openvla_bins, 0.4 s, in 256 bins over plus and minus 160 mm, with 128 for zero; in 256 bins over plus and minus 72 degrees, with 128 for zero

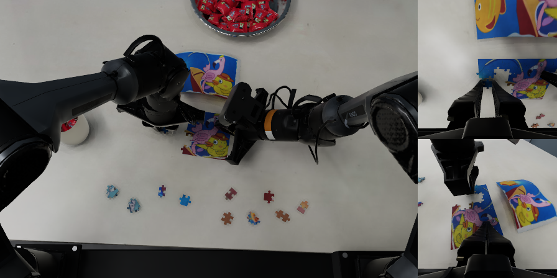R 27 -28 751, -67 -2 74, 40 -85 34, 0. L -89 -27 747, -1 36 93, 99 15 -5, 18. Camera 704, 0 -36 -93

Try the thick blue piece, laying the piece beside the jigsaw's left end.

128 128 128 128 128 128 0 107 92 135 128 128 128 0
